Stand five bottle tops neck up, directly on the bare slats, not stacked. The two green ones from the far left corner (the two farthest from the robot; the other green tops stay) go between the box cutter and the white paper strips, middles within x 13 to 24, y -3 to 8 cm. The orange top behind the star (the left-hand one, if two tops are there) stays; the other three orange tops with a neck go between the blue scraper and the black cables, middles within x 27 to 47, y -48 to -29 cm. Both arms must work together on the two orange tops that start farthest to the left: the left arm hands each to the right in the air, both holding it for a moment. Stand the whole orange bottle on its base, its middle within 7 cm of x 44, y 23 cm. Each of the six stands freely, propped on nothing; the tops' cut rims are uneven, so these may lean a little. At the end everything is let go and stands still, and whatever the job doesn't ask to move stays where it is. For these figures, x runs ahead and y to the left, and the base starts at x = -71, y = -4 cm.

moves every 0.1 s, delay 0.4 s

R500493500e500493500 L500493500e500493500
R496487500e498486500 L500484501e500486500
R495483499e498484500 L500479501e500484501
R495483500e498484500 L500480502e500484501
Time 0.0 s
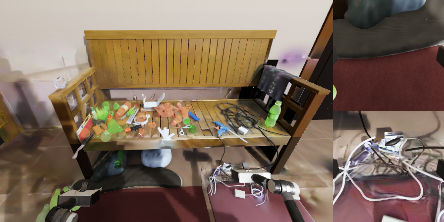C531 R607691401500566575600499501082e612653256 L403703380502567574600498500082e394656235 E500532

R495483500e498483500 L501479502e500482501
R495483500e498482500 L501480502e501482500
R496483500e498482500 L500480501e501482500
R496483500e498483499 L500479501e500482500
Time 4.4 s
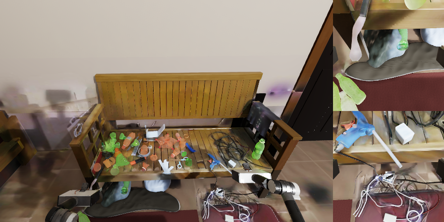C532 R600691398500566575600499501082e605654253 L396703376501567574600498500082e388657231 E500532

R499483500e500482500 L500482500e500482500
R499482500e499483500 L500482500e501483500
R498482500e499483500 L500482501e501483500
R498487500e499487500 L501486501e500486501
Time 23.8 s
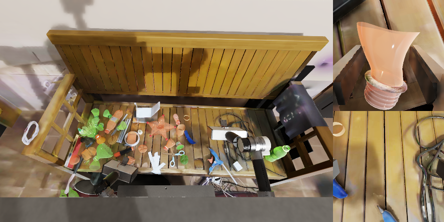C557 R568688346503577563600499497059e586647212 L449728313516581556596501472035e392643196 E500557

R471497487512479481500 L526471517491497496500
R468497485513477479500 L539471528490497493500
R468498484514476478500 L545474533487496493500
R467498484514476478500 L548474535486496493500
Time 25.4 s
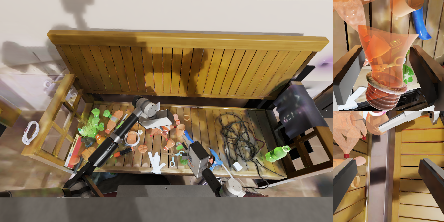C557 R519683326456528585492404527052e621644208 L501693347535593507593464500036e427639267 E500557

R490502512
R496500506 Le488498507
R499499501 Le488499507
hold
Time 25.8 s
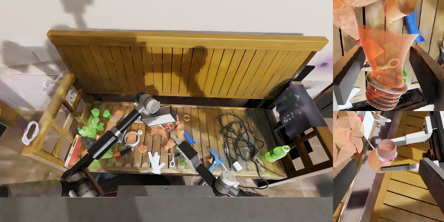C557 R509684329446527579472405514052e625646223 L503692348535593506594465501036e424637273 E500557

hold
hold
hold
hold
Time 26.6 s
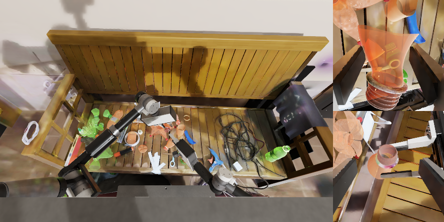C557 R507685330445528579472405514052e623647225 L503692349535593506594465501036e422636275 E500557

R498500505
R496502509501500501500
R494503515
R492505519501500501500
R491504518
R492503515
R492502512
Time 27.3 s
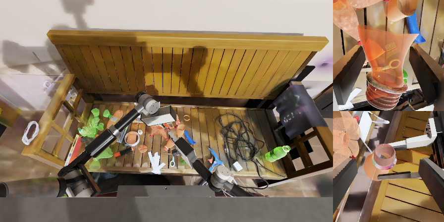C557 R506686333445527579472405513052e621647226 L503692349535594506594465501036e422636275 E500557

R492502510
R494502509
R495502508
R497500504500500500460
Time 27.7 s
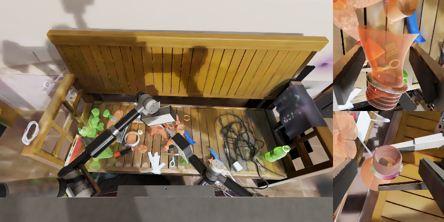C557 R502688341445526579473404512052e615648231 L503692349535594506594465501036e422636275 E500557

R499499501500500500460
R500500500500500500474
R500499500500500500474
R500499499500500500474
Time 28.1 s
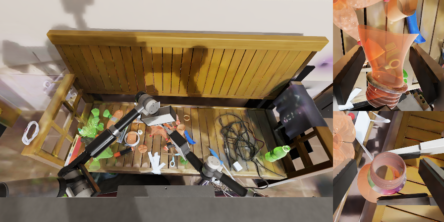C557 R500689344445526579473405512040e612649233 L503691349535593506594465501036e421636275 E500557

hold
hold
hold
hold
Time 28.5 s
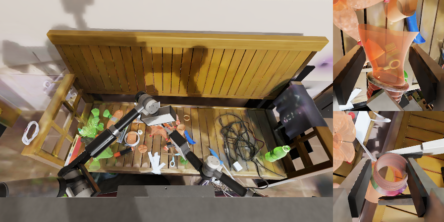C557 R500690344445526579473405512027e612649233 L503691349535593506594465501035e421636275 E500557

L500499500500500500524
L500500499500500500524
L500500500500500500505
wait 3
R503498496 L498493500
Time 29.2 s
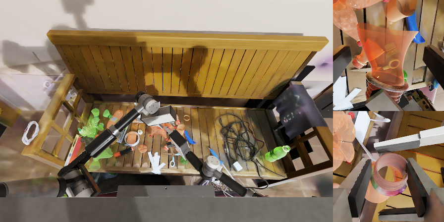C557 R500689344445526579473405512027e612649233 L503691349535593506594465501059e421636275 E500557

R506496491 L495487499
R515496491497502503490 L491481499e481498510
R523496493493505506490 L487476499e476496514
R529499507486511511490 L470486501500500502494
R532503521481516516490 L457497502500498504494
R535506528480518518490 L447506503499497506491
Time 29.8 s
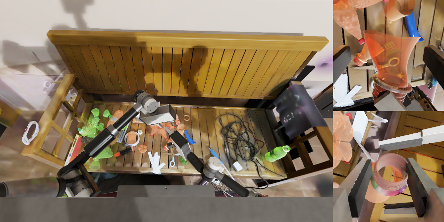C557 R501687342445525579474404513027e614648232 L502688348535593506593464501059e420636276 E500557

R536508529479519519490 L443511502498498506492e464502497
R538511530478519519490 L442512502499497506500e464502496
R537513530478519519490 L441512503499497506500
R538513531478519519490 L441512502498498506500
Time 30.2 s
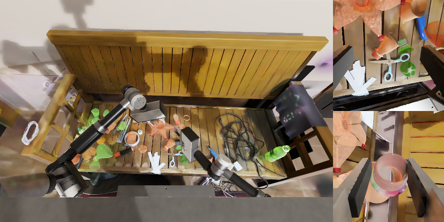C557 R516689347456537582504410542027e620647233 L485683349530595506595469503049e407636278 E500557

R537513530478519519490 L441511502498497506500
R538517531478519518490 L441511502499497506500
R537521530478519519490 L441512503499497506500
R533525527481517517490 L441512502498497506500
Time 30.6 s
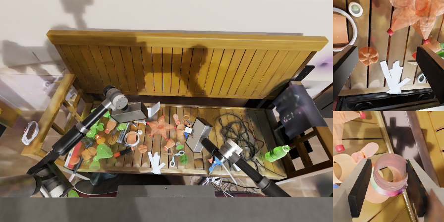C557 R532696359466554577544437564027e622646240 L459688350521598505597478507047e392637276 E500557

R529530524483515515490 L441511502498497506500e477497491
R518530515490509509490 L440511502499497506500e479497491
R507528507497503502490 L442511501498497506500
R501521501 L444511502498498506500
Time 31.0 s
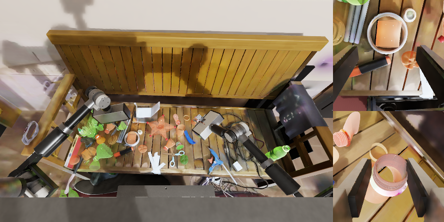C557 R547705372469569566575475561027e623644250 L434693351513599504598487512047e380636273 E500557

R500513500 L446510502499498506500
R500505500 L460514499499498504500
L474518497499498502500
L488516496
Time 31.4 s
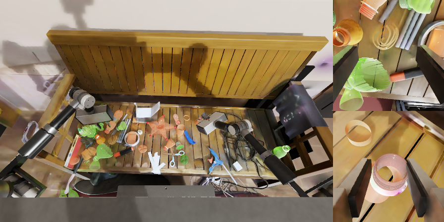C557 R554718376470573561582487556027e622643255 L409698351503600501599497516047e370635270 E500557

L497513496
L500506498
hold
hold
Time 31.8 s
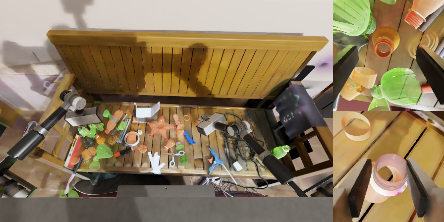C557 R554719376470573561582487556027e621643255 L396705350500600500598501519047e365633268 E500557

hold
R500502500
R499504500
R499504500
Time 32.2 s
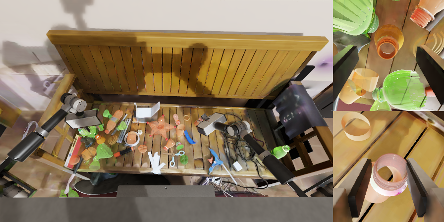C557 R554719376470573561582487556027e621643255 L396707350499600499598501519047e365634267 E500557

R499503500
R499504500501500500514
R499503500501500500506
R500502500
hold
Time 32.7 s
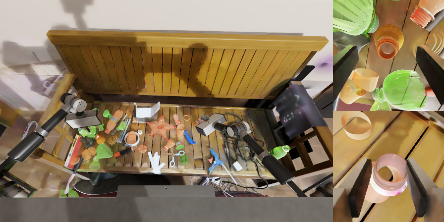C557 R553721376470573561582487556027e621643255 L396707350499600499598501519047e365634267 E500557

R500500500
hold
R499500500500500500518
R499500500500500500519
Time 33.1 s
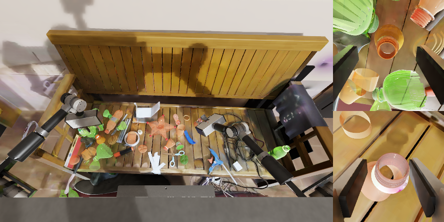C557 R553722376470572562582487556034e620644255 L396707350499600499598501519047e365634267 E500557

hold
hold
hold
hold
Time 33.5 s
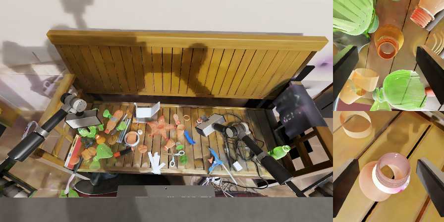C557 R553722376470572562582487556050e620644255 L396707350499600499598501519047e365634267 E500557

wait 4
R502495498 L500506497
R503490496 L501511494
R504483492 L501518491
R506478489 L501523490
R506475489 L500521493
R507474489 L500517497
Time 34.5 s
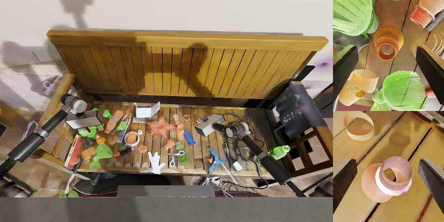C557 R552720376469572562582486556052e621644255 L396708349499600500598501519047e365634266 E500557

R506469490 L500513499
R505465492 L500510499
R503468496 L500505500
R502472499
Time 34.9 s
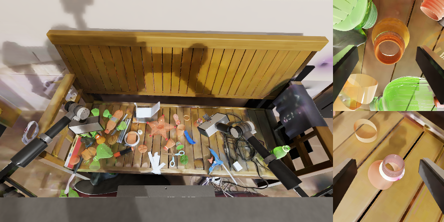C557 R554710370469572562581487556052e626643250 L396718347499600500598501519047e366636263 E500557

R501480501
R500487501
R500494500 L500499500500500500460
R500498501 L500499500500500500460
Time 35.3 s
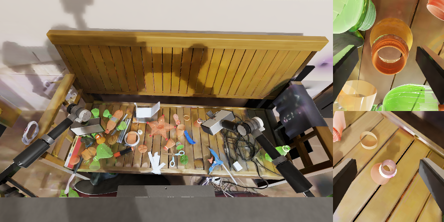C557 R556696368469573561581487557052e629643247 L396721346499600500598501519047e366636263 E500557

R501499500 L500500500500500500478
L500500500500500500478
L500499500500500500478
hold
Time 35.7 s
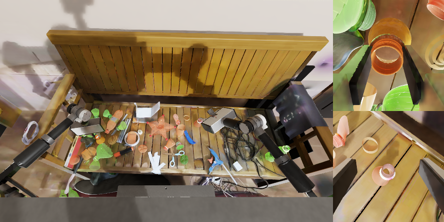C557 R555693368469572562581487557052e630642248 L396721346499600500598501519022e367636263 E500557

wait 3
R495497496500500500520 L501493498
R490494492500500500520 L503487497
R482489486501500499500 L504479497
R476486481 L505473496
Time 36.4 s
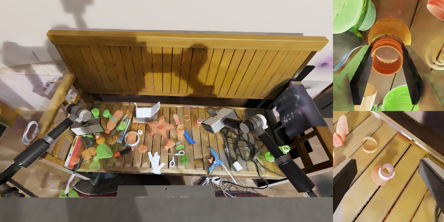C557 R556693368469572562581487556052e629643247 L396721346499600500598501519022e366636263 E500557

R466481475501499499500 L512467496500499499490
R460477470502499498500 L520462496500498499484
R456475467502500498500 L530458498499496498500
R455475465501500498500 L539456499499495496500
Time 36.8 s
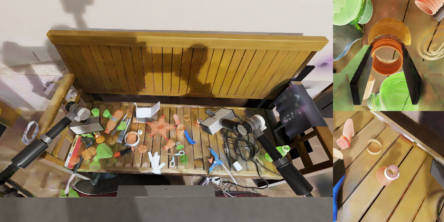C557 R550689363471572563582485556072e625644245 L398712345499600500598501518016e366636263 E500557

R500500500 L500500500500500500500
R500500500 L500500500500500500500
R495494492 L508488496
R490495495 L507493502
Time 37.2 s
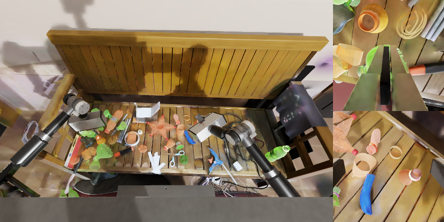C557 R533679349474572564581480555072e616647240 L410695342502600498597498524000e369636264 E500557

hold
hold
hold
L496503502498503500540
